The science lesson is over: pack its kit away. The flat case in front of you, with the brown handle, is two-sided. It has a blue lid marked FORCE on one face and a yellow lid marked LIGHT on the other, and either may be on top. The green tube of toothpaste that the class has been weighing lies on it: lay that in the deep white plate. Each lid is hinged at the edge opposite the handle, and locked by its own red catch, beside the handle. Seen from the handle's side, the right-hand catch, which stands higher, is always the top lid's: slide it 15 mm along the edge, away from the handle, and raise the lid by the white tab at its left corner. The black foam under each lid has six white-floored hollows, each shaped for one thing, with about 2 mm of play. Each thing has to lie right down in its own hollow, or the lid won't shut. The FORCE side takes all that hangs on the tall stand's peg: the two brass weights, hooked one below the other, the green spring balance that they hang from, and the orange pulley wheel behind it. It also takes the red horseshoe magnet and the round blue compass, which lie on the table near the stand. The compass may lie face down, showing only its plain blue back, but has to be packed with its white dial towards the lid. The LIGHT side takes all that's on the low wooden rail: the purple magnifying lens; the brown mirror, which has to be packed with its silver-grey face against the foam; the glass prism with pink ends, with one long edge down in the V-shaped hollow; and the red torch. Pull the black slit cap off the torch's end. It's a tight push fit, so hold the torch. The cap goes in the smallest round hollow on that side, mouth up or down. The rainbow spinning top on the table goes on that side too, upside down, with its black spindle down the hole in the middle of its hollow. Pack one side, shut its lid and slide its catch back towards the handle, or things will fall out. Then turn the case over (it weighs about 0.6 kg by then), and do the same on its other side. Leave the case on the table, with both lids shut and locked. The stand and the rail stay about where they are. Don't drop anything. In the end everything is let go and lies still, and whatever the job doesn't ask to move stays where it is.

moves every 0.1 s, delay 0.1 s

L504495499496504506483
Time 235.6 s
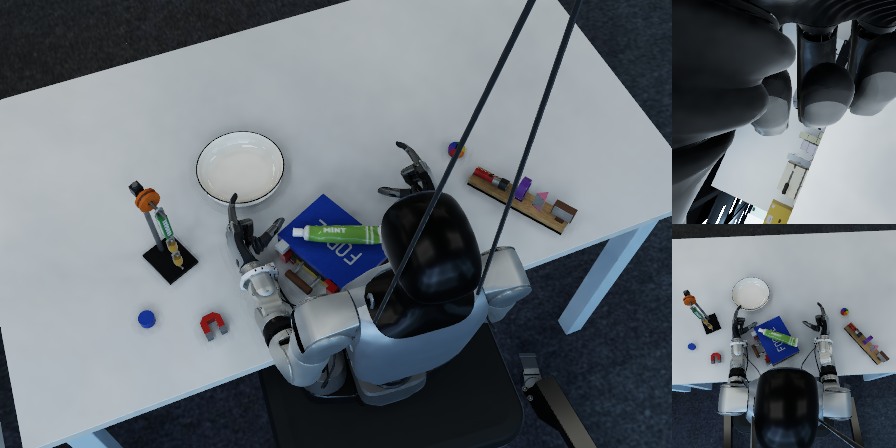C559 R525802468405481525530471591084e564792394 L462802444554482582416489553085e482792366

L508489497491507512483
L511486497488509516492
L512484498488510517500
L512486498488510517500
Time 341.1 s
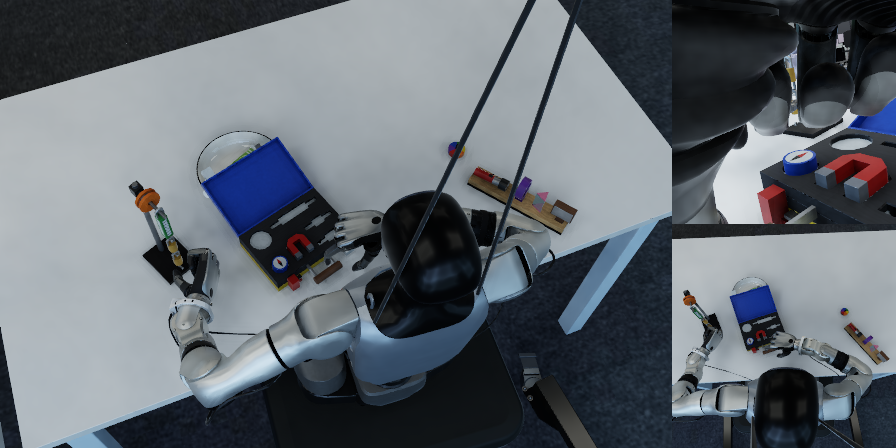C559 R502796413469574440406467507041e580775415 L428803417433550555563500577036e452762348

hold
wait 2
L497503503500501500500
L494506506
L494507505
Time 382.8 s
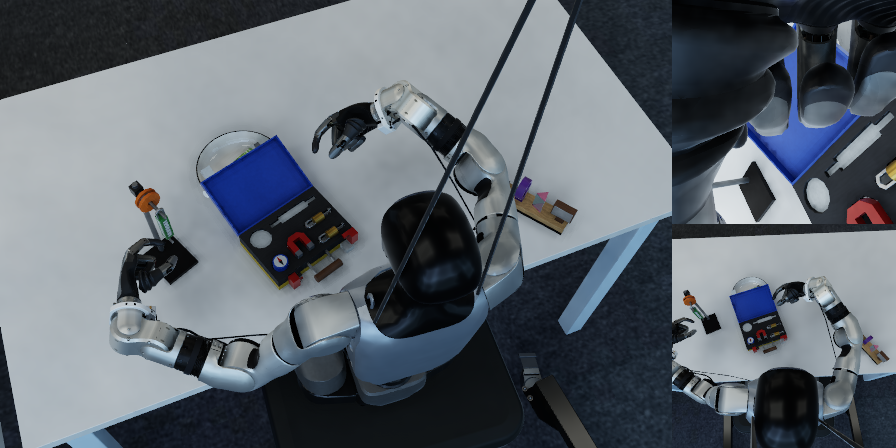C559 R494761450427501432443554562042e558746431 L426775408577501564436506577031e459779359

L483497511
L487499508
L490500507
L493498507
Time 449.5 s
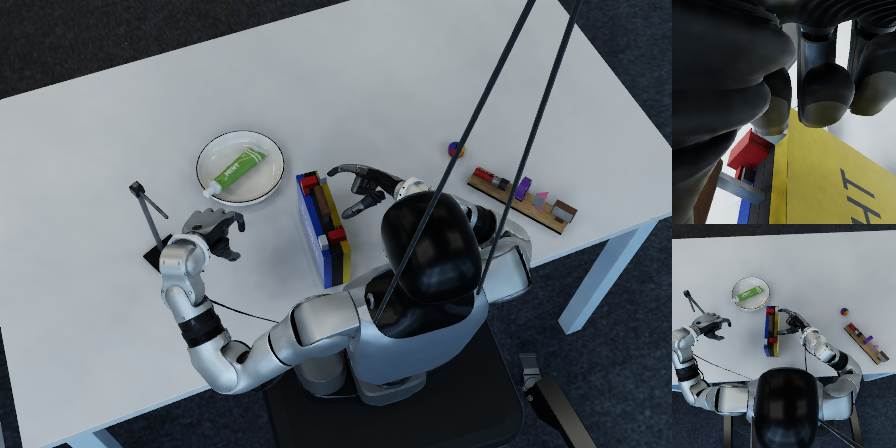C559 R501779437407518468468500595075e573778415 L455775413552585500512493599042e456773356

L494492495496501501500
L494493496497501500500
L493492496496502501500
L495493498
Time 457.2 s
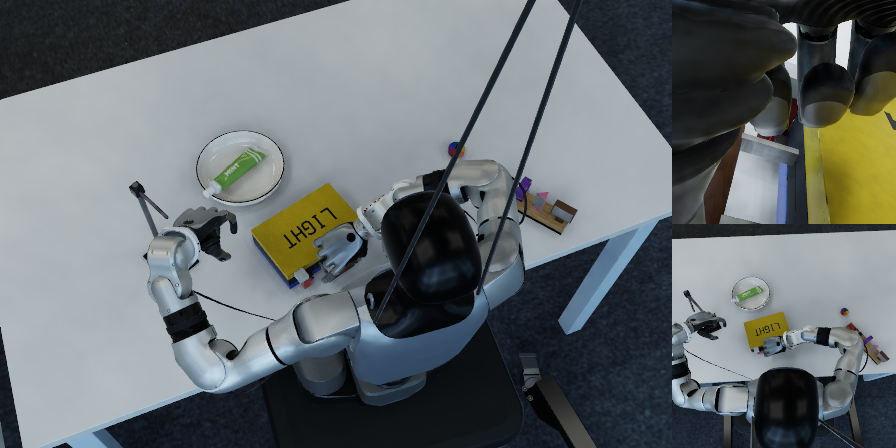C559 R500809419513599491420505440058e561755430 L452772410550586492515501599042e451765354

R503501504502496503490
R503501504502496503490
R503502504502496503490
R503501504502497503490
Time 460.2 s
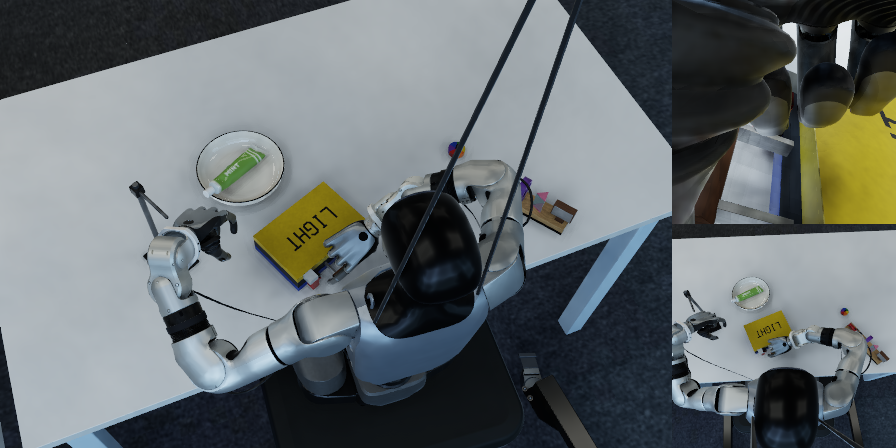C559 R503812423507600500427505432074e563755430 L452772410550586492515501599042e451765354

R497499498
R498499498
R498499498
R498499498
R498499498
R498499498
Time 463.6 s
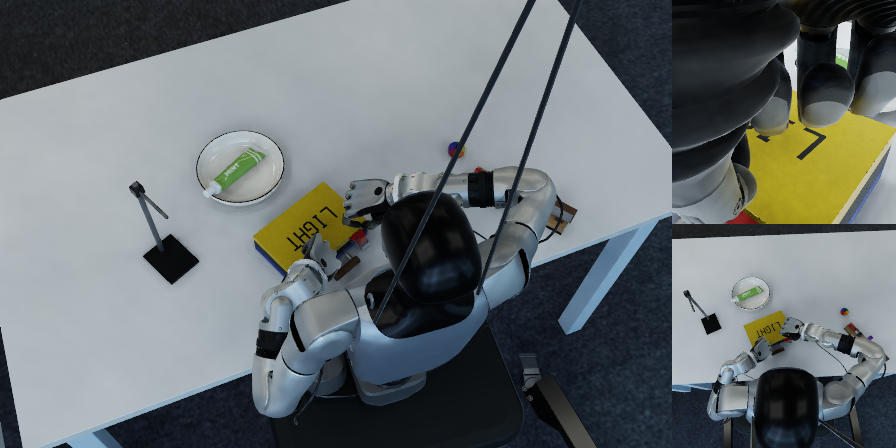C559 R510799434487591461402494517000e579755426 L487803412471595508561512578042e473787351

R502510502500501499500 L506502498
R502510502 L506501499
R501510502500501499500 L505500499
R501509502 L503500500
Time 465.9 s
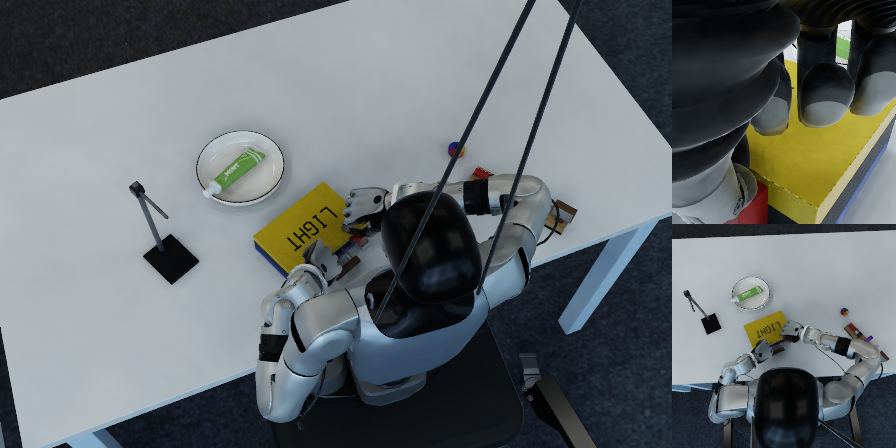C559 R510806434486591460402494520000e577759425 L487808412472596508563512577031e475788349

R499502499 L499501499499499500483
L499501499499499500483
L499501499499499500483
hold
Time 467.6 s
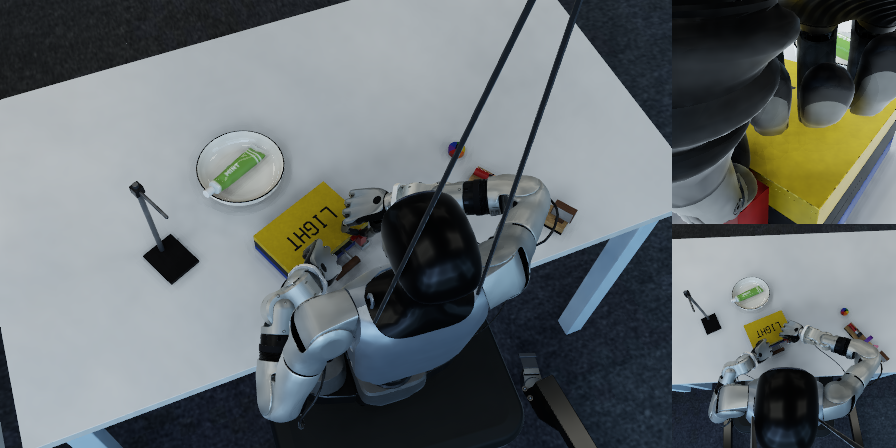C559 R509807435486591461402493518000e577759425 L487808412472596507563512577020e475788349

R507501506
R507501506
R507501507
R506501505
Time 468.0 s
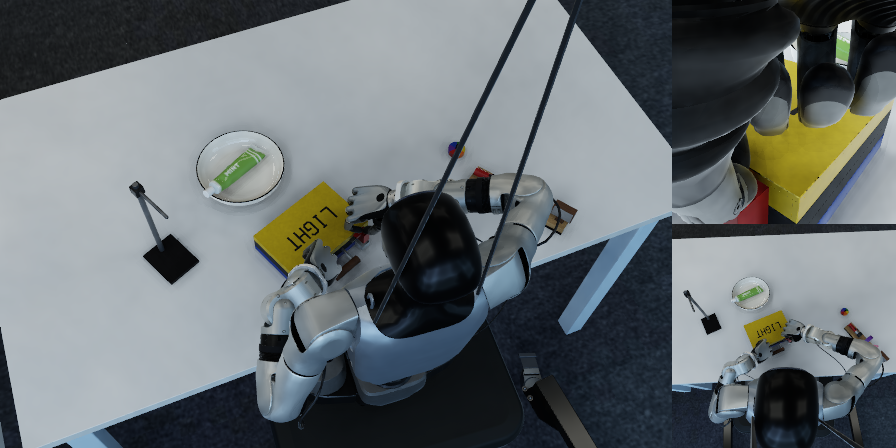C559 R511807436486591461402493518000e578759425 L487808412473596507563512577020e475788349

R505501504
R504501503
R503501503
R503501502
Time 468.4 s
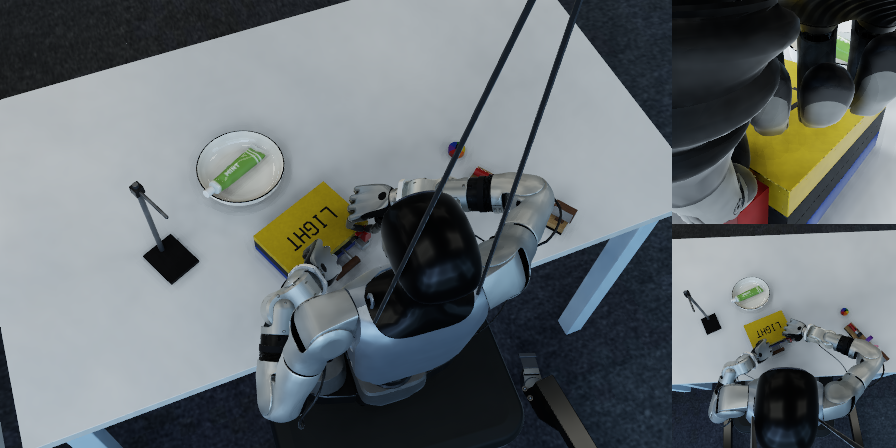C559 R511807437486591461402493518000e578758425 L487808412473596507563512577020e475788349

R503501502
R502501502
R502501501
hold
hold
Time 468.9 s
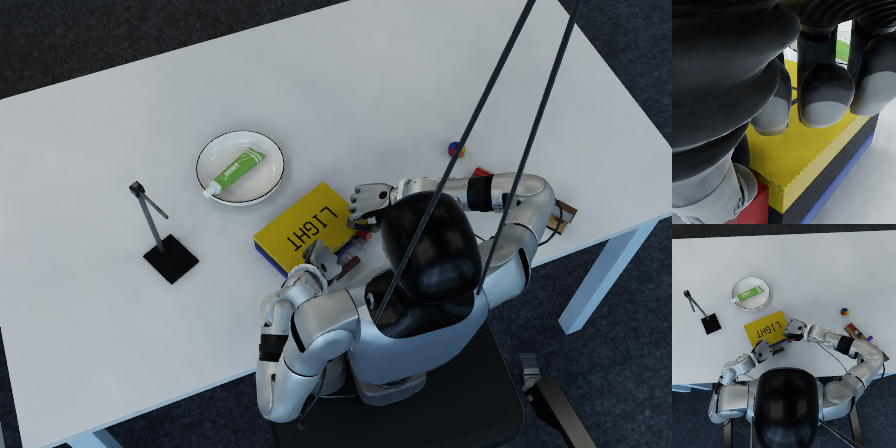C559 R512807437486591461402493518000e579758425 L487808412473596507563512577020e475788349

R502494500
R504487501
R514482503
R515479502500498503500
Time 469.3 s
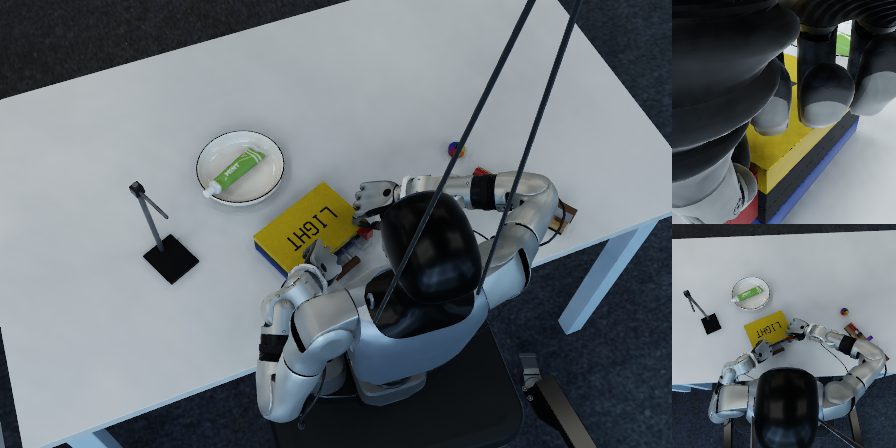C559 R515807438488591461402496521000e580757425 L487808412473596507563512577020e475788349

R513482501500497504500
R508485499500496504500
R508487500500497504500
R508488500501498504500
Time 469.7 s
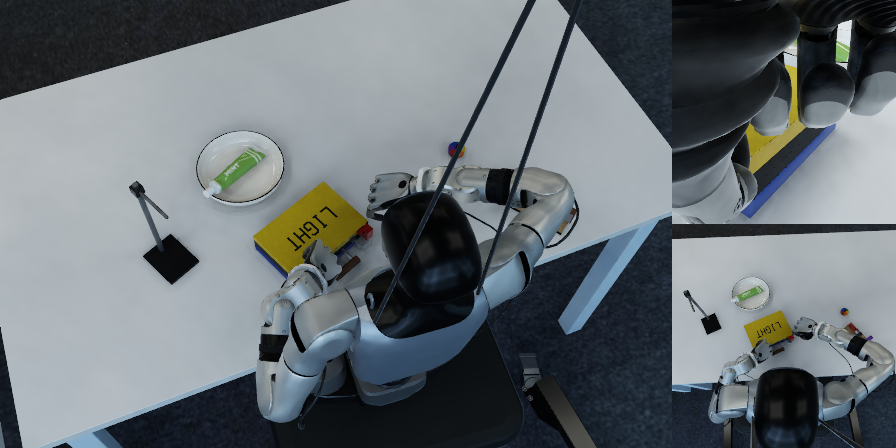C559 R522802440488591460402497521000e586752422 L487808412473596507563512577020e475788349

R505489500501498504500
R503490500500498503500
R502492499500497503500
R502492501500498503500
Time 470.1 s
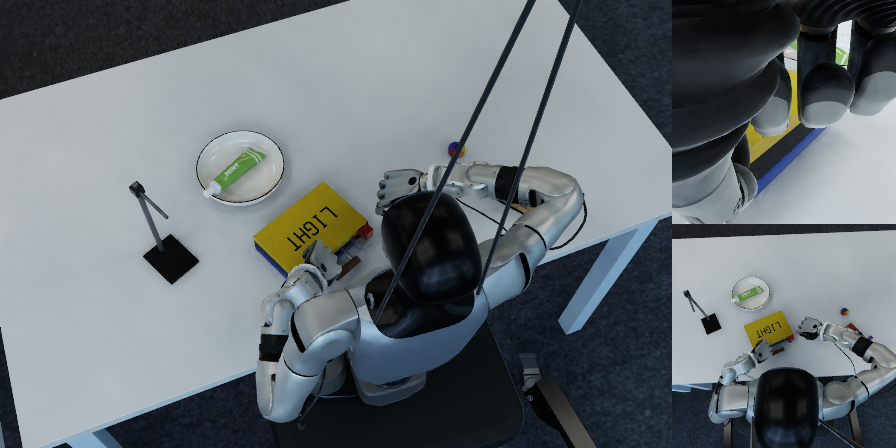C559 R526800440488591460402496520000e588750420 L487808412473596507563512577020e475788349

R503492502501499503500
R502492501
R500493501501499503500
R496494499500498503500
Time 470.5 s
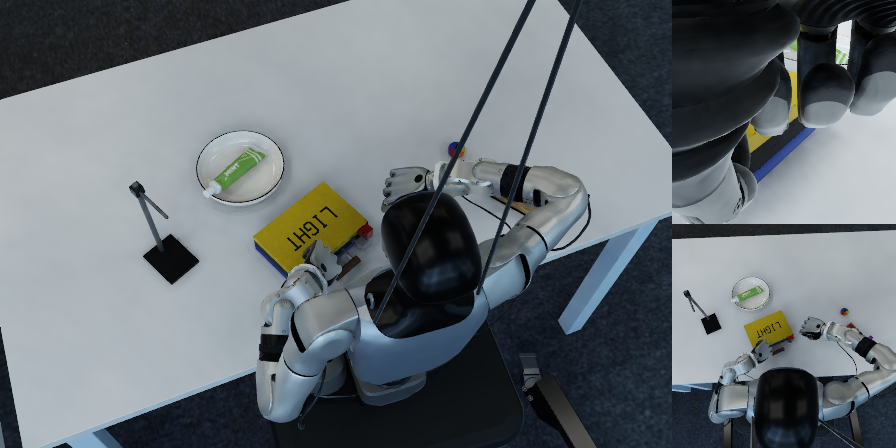C559 R528799441488591460402496521000e590749420 L487808412473596507563512577020e475788349

R495494499500498503500
R495494500
R495495500501499503500
R495495500
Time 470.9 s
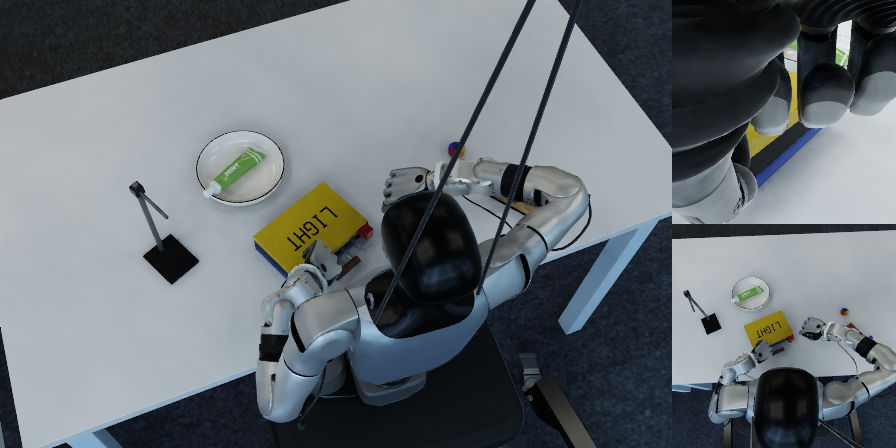C559 R528799440488591459402495520000e590749419 L487808412473596507563512577020e475788349

R496496500
R498497500
R498498500
hold
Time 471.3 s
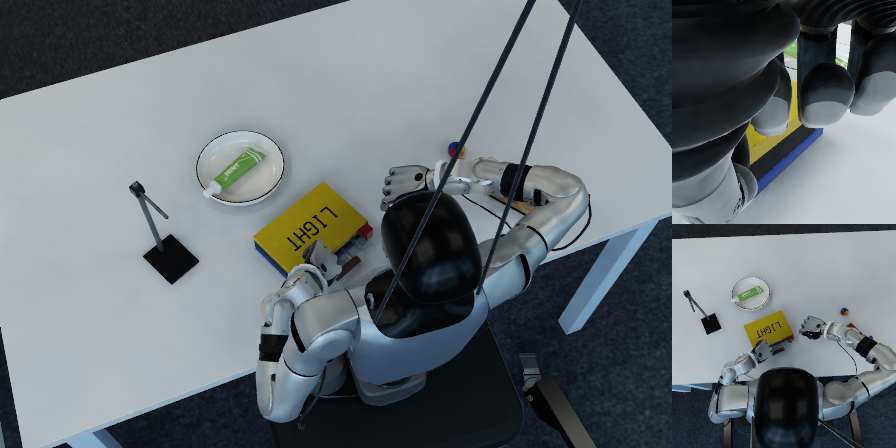C559 R528798441486591460402493520000e590749419 L487808412473596507563512577020e474788350

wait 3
L499491501495500495490
L498482502489500490490
L496476503485500486490
L496474503484499484490
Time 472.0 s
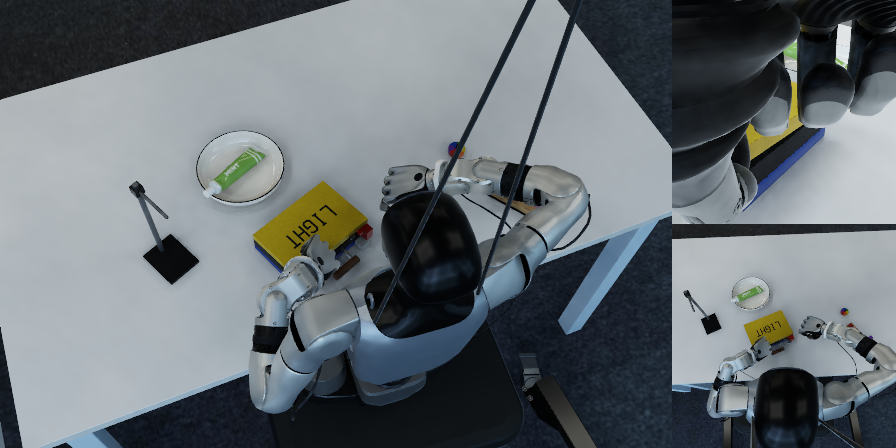C559 R527798441486591460402493519000e590749420 L487805412478598500564514576020e471787354

L496474505484499484490
L495474506484499484490
L493475507484499484490
L492476508484499483490
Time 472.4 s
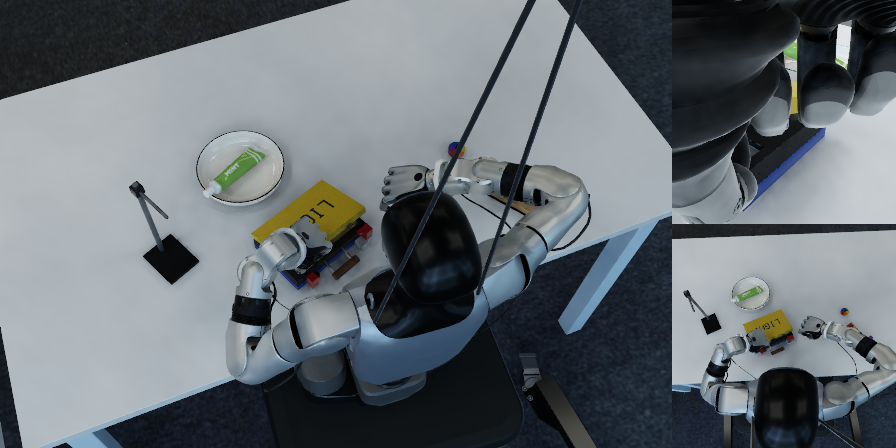C559 R527798441486591460402493519000e590749420 L485796414495598481567517573020e462781365

L490476510484499484490e478471521
L489477511484498484490e480469520
L489478512484498484490
L489479513484498483490
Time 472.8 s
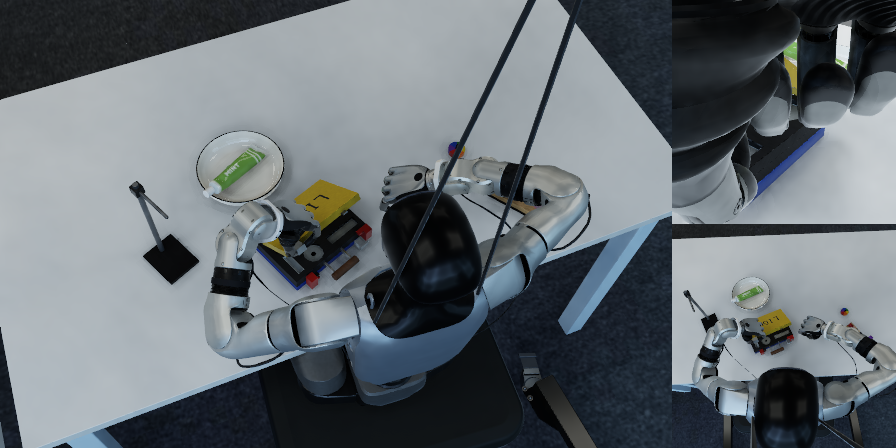C559 R527798441486591460402493519000e590749420 L482788418512592463570518570020e455772373

L488482514485499485490
L488484513486499486490e495475522
L490488511490499489490e495477516
L492491508492499491490
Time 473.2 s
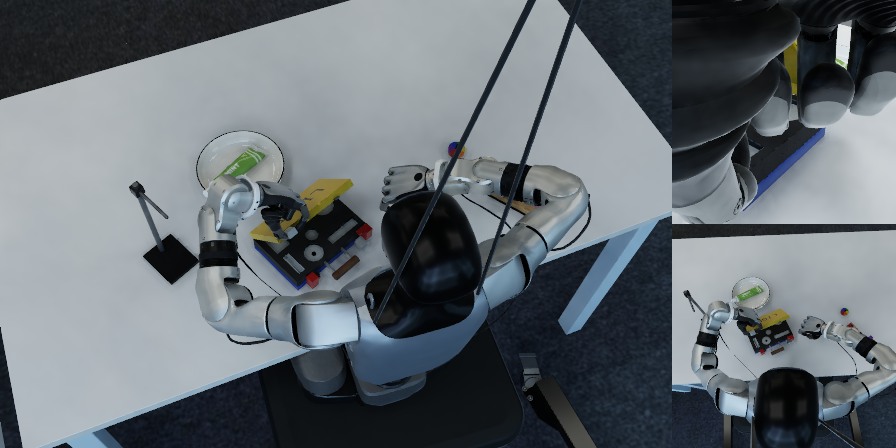C559 R527798441486591460402493519000e590749420 L478782422527581448572519567020e454766381

L495493507494499493490
L495494506495499495490
L497496504497499497523e499491506
L498497503499499499523e498492502
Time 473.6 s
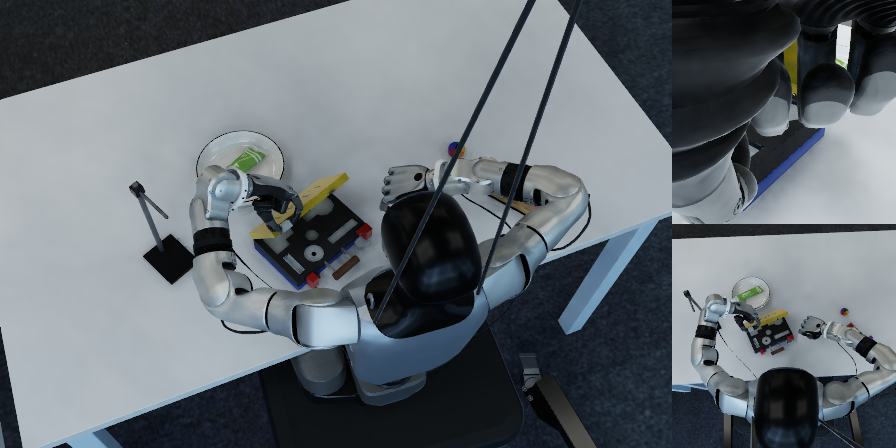C559 R527798441486591460402493519000e590749420 L476780424533575442573518566020e454762384

L499498502500499500516
L503492506504500497500
L502491507505499498500
L502491507505499498500
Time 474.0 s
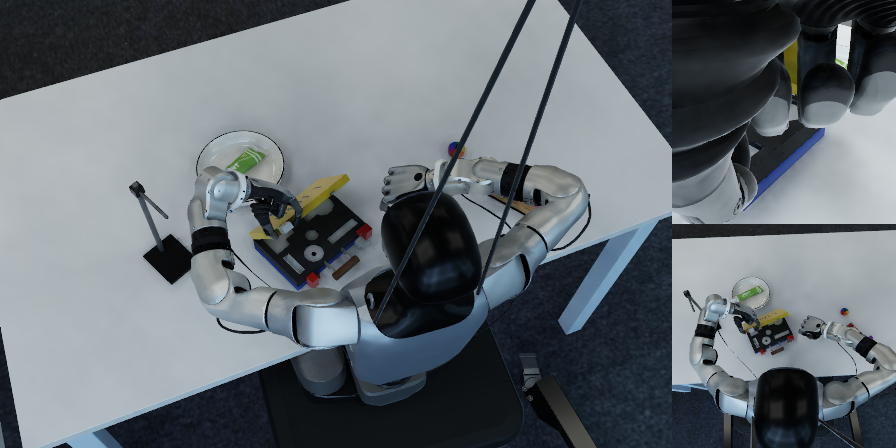C559 R527798441486591460402493519000e590749420 L475782423533572439573522565035e453761384

L502492505504500499500
L501495503
L501496502
L500498501
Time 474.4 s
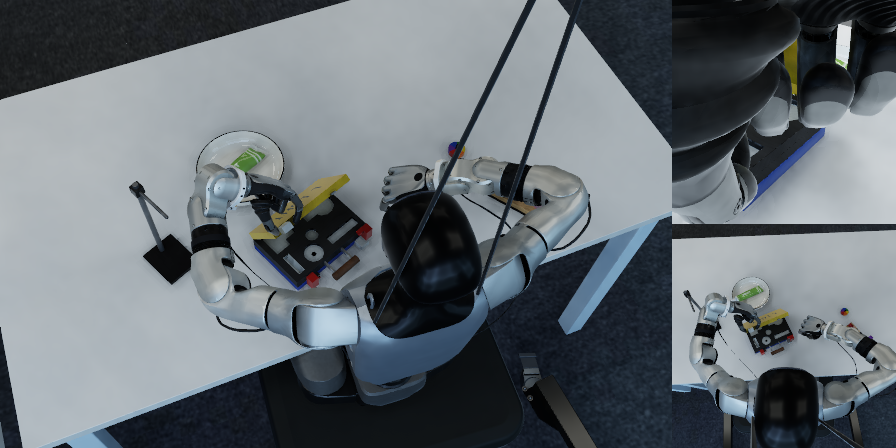C559 R527798441486591460402493519000e590749420 L475780424533573441573520566036e453760385

hold
hold
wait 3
L503492496500499499500
L505483493501499498500
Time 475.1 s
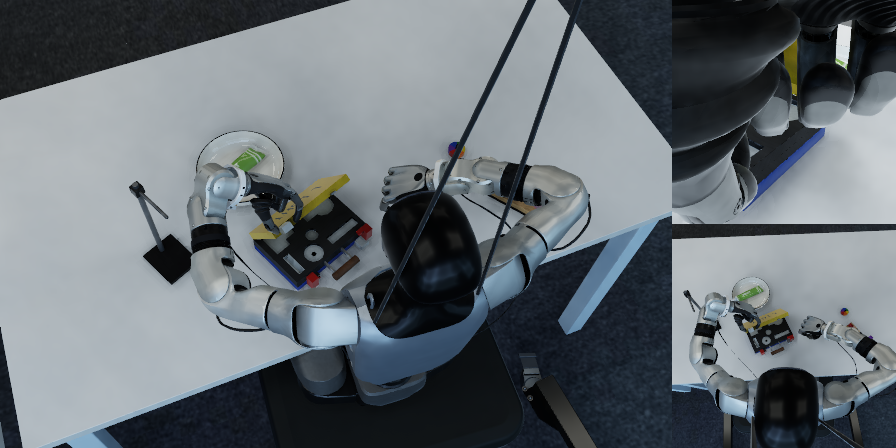C559 R527798441486591460402493519000e590749420 L475779424534574442573519566036e453760384

L502477492503495494500
L497477494504492490500e490487481
L492484497505487488500e490490477
L491491498505485487500
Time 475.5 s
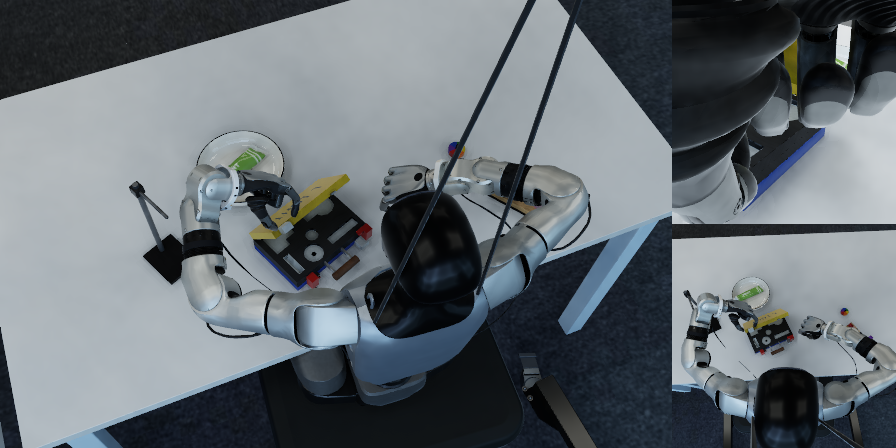C559 R527798441486591460402493519000e590749420 L474772422543574448568511572036e450757379

L493499498505484487500
L491499499505482488500
L492501500504481490506
L493503501504480491506
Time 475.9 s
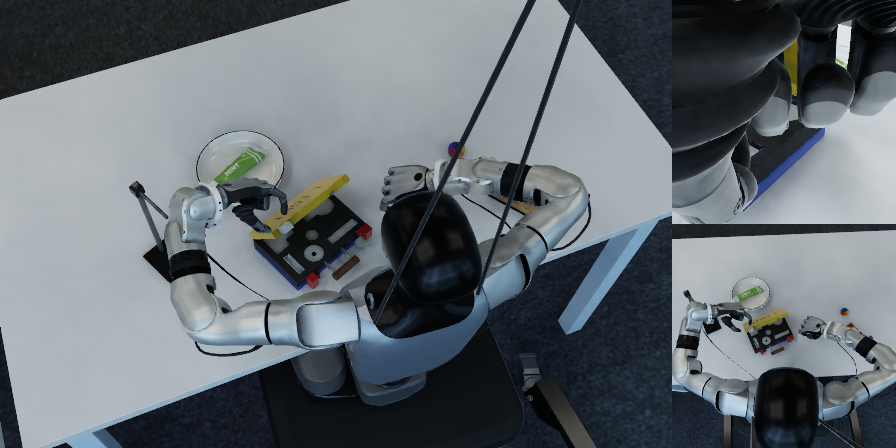C559 R527798441486591460402493519000e590749420 L471772421563568462553499585037e448756370

L493505501504479492500
L493506501503479493500
L493507501503479494500
L494507501503479495500
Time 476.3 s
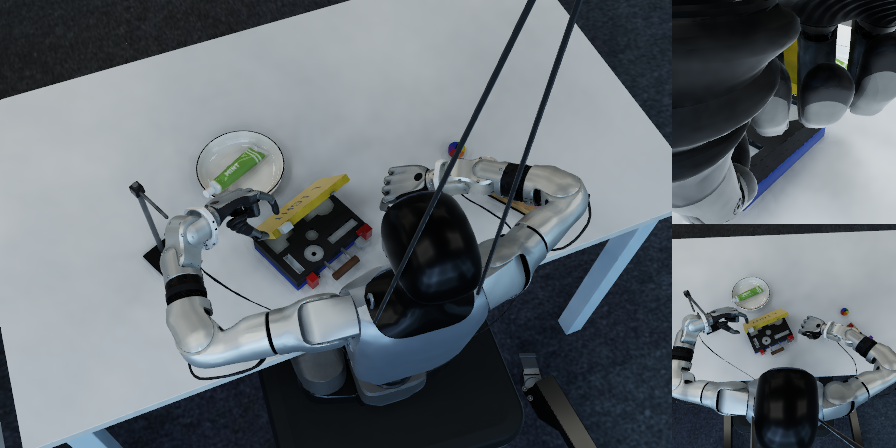C559 R527798441486591460402493519000e590749420 L469774421577561482529492595040e448755360

L494508501503478495500
L495508501503478495500
L494508502503478496500
L494508502503478496500
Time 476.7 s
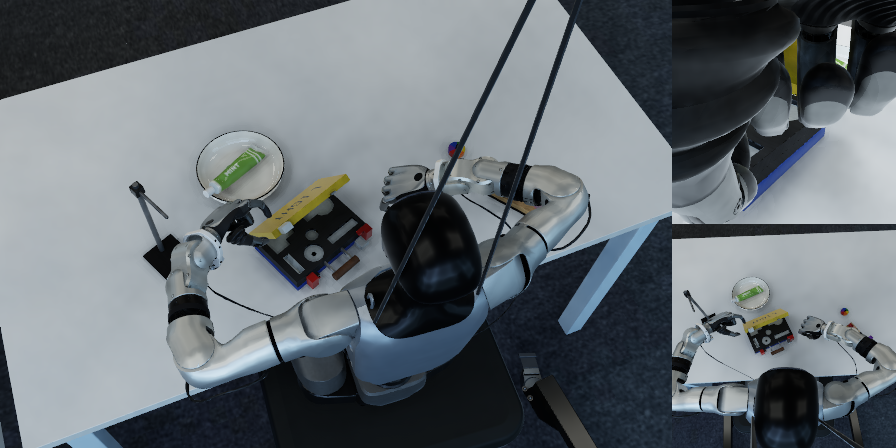C559 R527798441486591460402493519000e590749420 L467778421583555504502489599040e449753352

L494509501504478496500
L494511500503478496500
L494511501503478497500
L494512501502478497500e507510486
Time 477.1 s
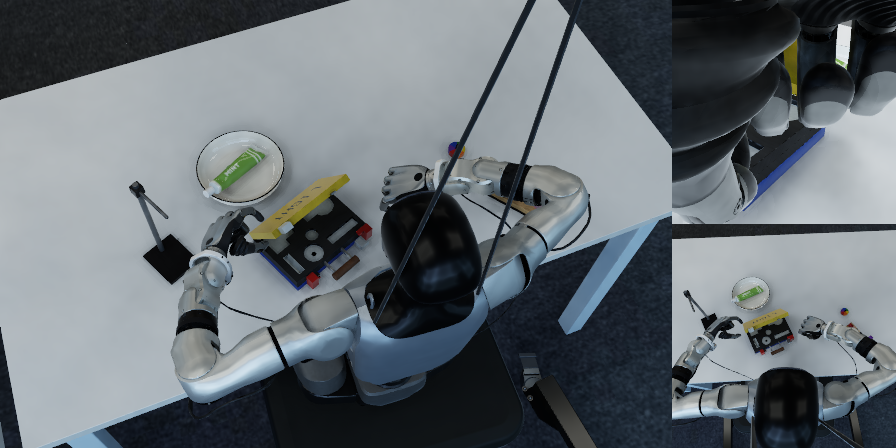C559 R527798441486591460402493519000e590749420 L465782421582550528475486596040e450752346

L495515499502479497500e507515487
L495516498501481498500
L496514498500486500500
L498514497499489500500
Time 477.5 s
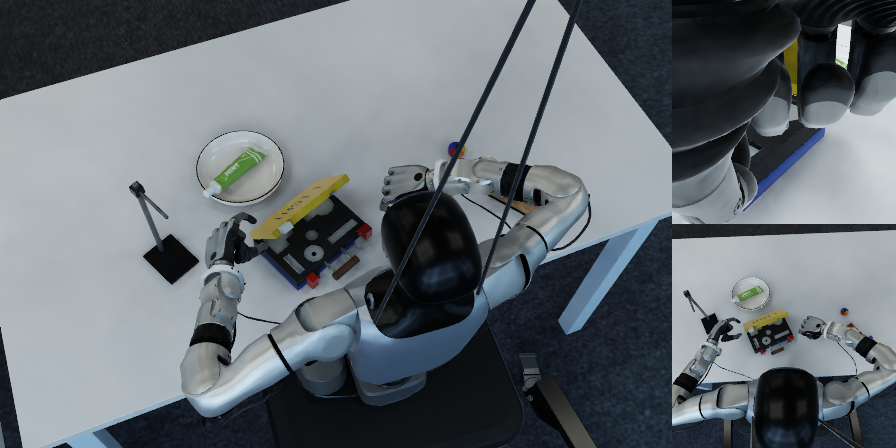C559 R527798441486591460402493519000e590749420 L464785422575544550452485586040e452755343

L498515496499490499500
L499515495499491499500
L499515495499491499500
L500515495498492500500
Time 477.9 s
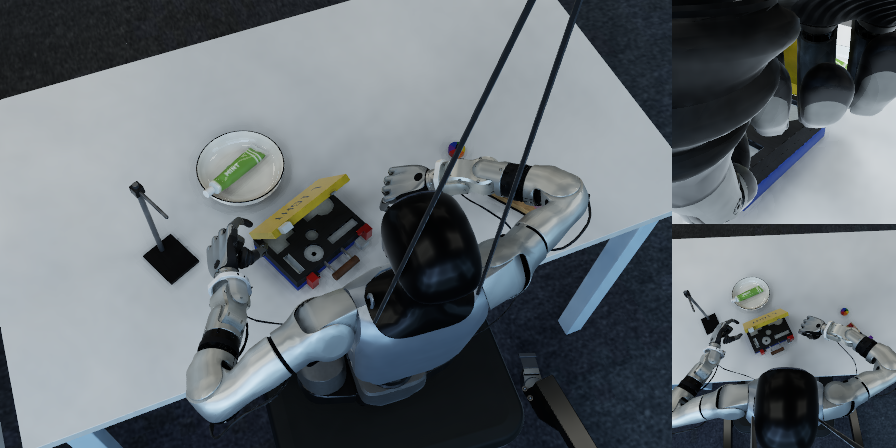C559 R527798441486591460402493519000e590749420 L462788422569541559441484579040e454759342

L501512495498495500500
L501508496
L501505497
L501505496
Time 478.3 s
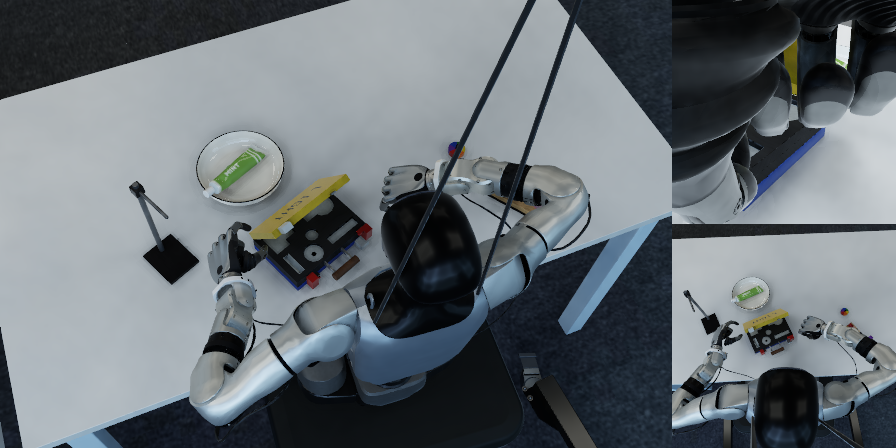C559 R527798441486591460402493519000e590749420 L462790422566541563437485576040e454760341

L501505496
L501505496
L502504497
L502503498
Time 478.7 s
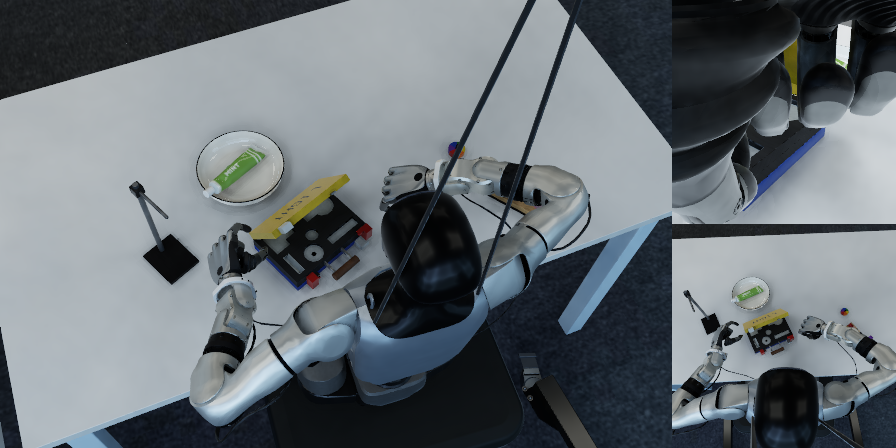C559 R527798441486591460402493519000e590749420 L462790421566542563437485576040e454760341

L501502499
hold
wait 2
L506501504
L512501508
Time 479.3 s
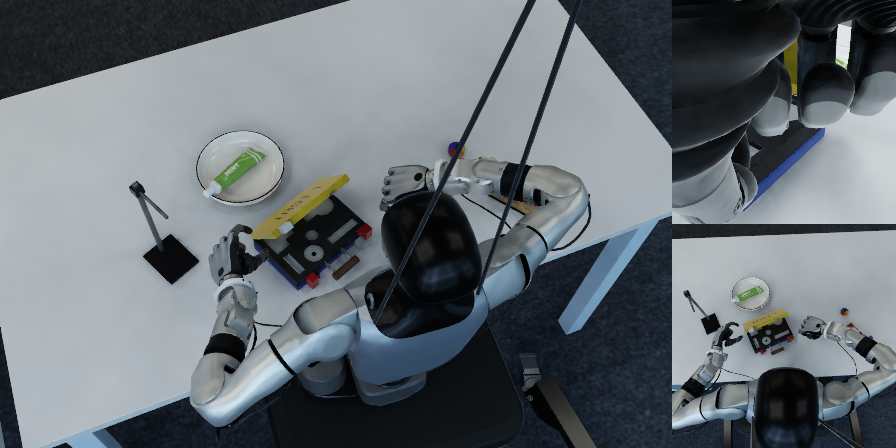C559 R527798441486591460402493519000e590749420 L463791421566542562437486576040e455761341

L515500512
L515501512
L507499513497498498500
L499497514496496497500
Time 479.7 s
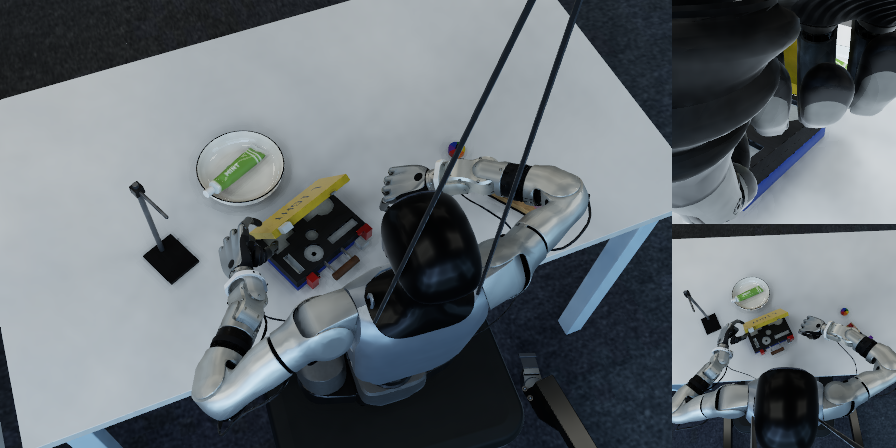C559 R527798441486591460402493519000e590749420 L467791425566542563437485576040e454764345

L489495517493494494500
L483495520491492492500
L476497523490489490500
L473501524489488488500
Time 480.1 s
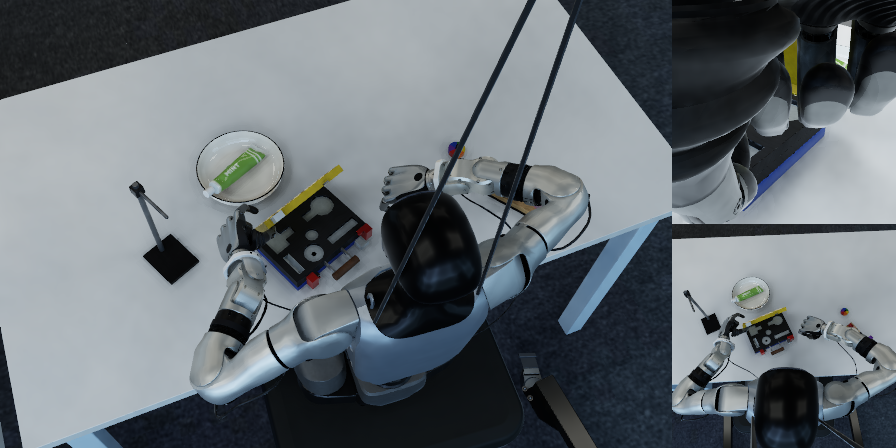C559 R527798441486591460402493519000e590749420 L464789432564542564431495573040e453766352

L473507523489488487500
L473512522489488486500
L478517518489489484500
L480519515489489483500
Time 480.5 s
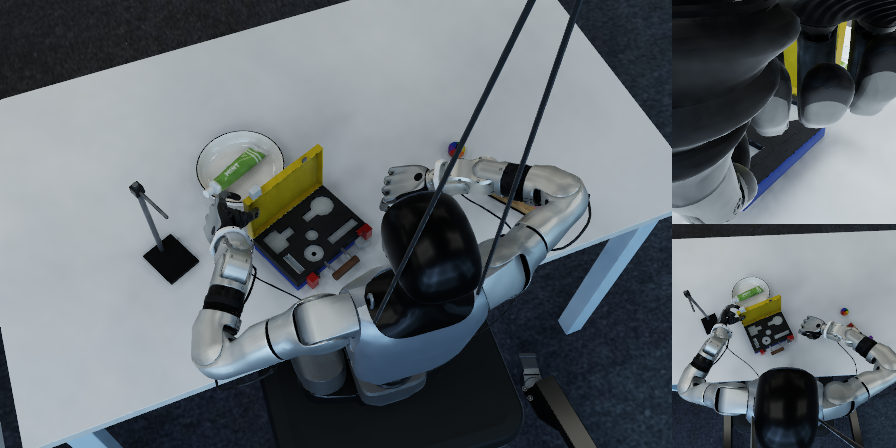C559 R527798441486591460402493519000e590749420 L456790441562540567423514562040e452768362

L484520512490490482500
L486519511491491481500
L490520509492491481500
L492519508493491481500
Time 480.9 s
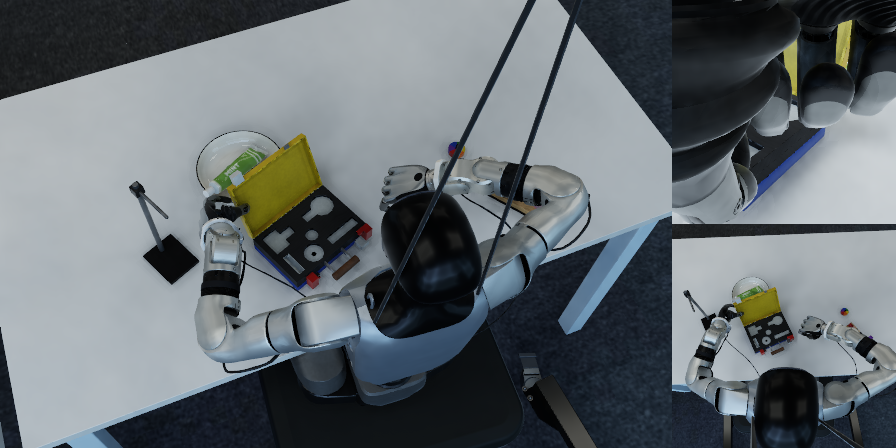C559 R527798441486591460402493519000e590749420 L451797445562535570422538550040e453770369

L494519505493491482500
L495516505494492482500
L497512503496493485500
L497509503498494487500
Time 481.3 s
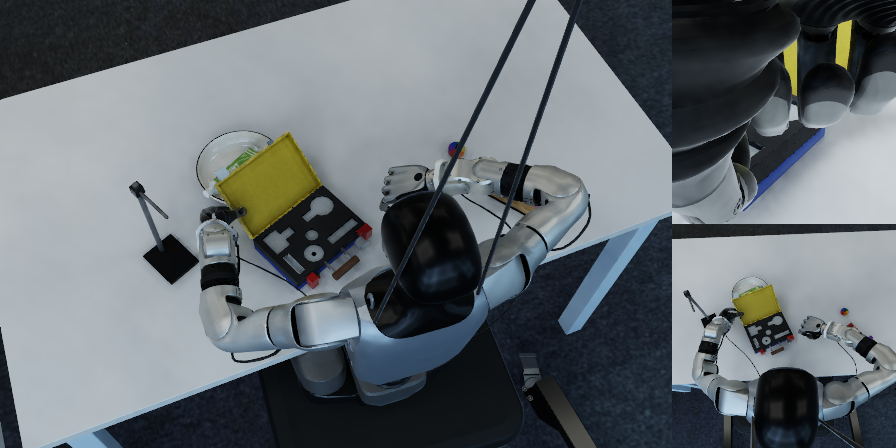C559 R527798441486591460402493519000e590749420 L450805446562529573428558538040e455772374

L495503500499496491500
L492499498500498494500
L493495499502499497500
L494494500
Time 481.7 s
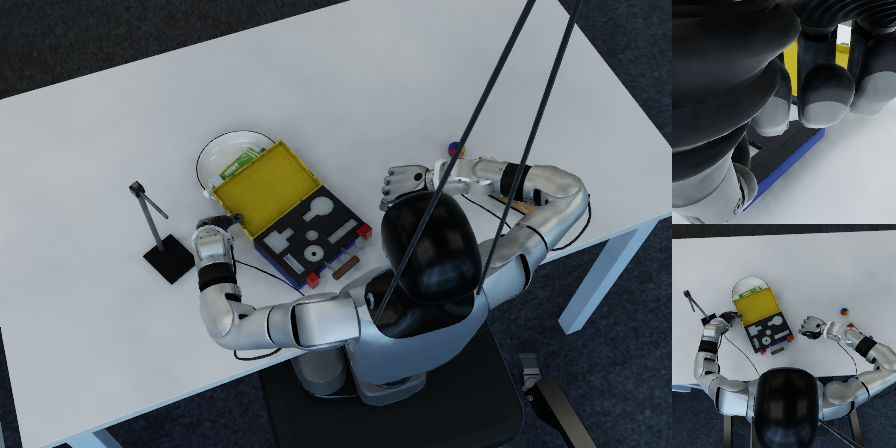C559 R527798441486591460402493519000e590749420 L448809445561525575432566532040e456772375

L495494499
L493493498
L493493498
L493493499
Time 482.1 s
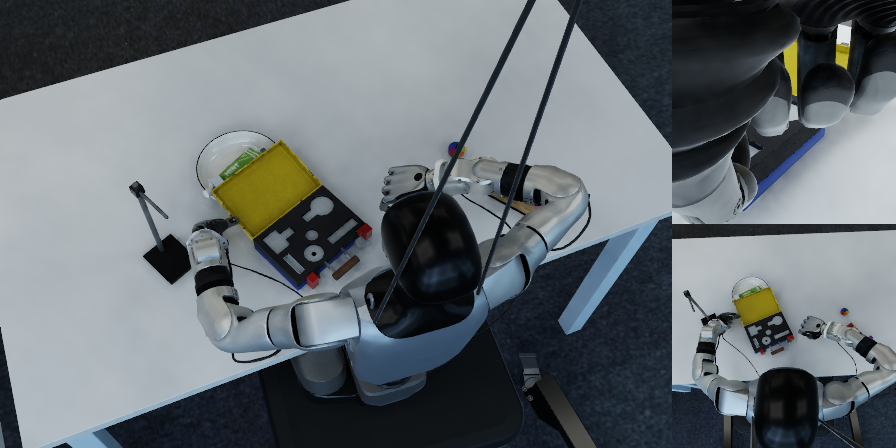C559 R527798441486591460402493519000e590749420 L446809443560525576433567532040e455772374

L495494500
L496494502
L498494503
L498494503
